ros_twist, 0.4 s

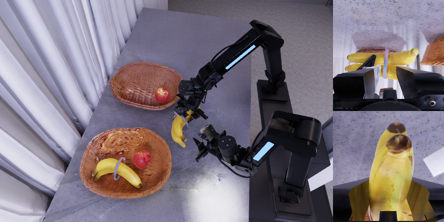R 394 -37 64, 26 29 -92, -76 65 -1, 38. L 337 67 90, 70 -58 -43, 64 77 -1, 29. Camera 407 532 958, 7 -55 -83, -99 -13 0

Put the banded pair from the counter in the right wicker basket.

right_twist: {linear: {x: -0.001, y: -0.001, z: -0.001}, angular: {x: 0.00, y: 0.00, z: 0.00}}
right_gripper: {position: 0.000}
left_twist: {linear: {x: 0.000, y: 0.000, z: 0.000}, angular: {x: 0.00, y: 0.00, z: 0.00}}
left_gripper: {position: 0.030}
